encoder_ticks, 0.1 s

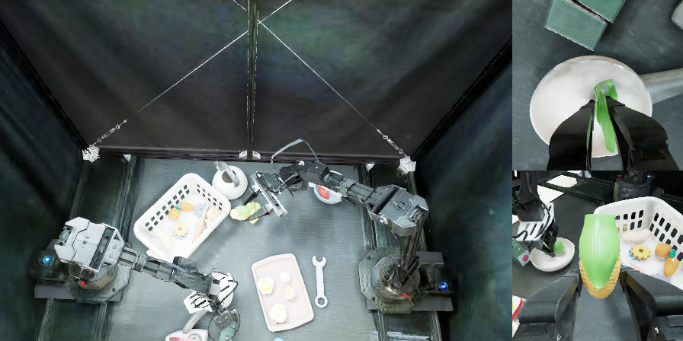R joints -42 18 13 82 69 -117, 146 9 189, -55 78 -31, 82 57 -1, 33. L joints -11 15 22 0 51 45, -65 95 21, -1 -3 -100, -55 83 -2, 7. Camera -236 -7 1249, 44 -1 -90, 3 -100 3
1569,2253,2193,2980,2834,721,33,1923,2224,2297,2047,2625,2556,7

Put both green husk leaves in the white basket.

1569,2258,2199,2981,2836,728,9,1922,2212,2293,2052,2646,2553,0
